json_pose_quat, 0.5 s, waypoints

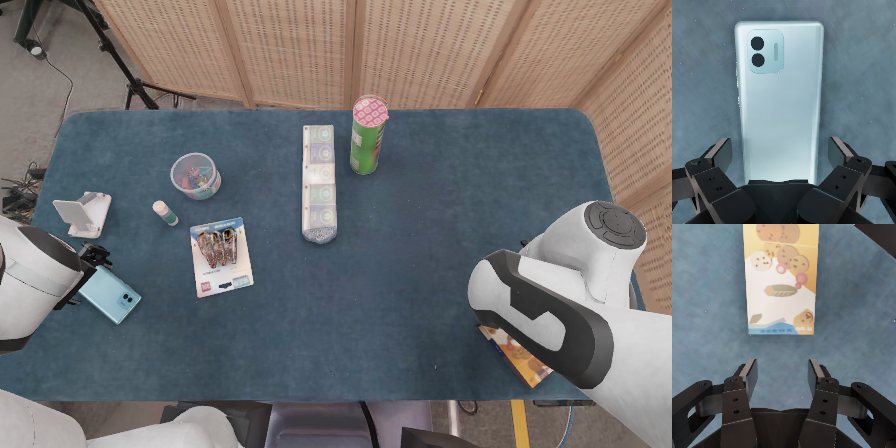R 354 -285 111, -5 0 -100, -68 73 4, 46. L 271 567 25, 1 0 -100, -90 43 -1, 85. Camera 152 3 862, 37 7 -93, 15 -99 -1
{"right": {"position": [0.354, -0.285, 0.111], "rotation": [0.022, 0.366, -0.930, -0.010], "gripper": 0.046}, "left": {"position": [0.271, 0.567, 0.025], "rotation": [0.005, -0.532, 0.847, -0.003], "gripper": 0.085}}

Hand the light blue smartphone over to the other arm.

{"right": {"rotation": [0.022, 0.365, -0.931, -0.010]}, "left": {"position": [0.275, 0.575, 0.012], "rotation": [0.000, -0.531, 0.847, 0.001]}}
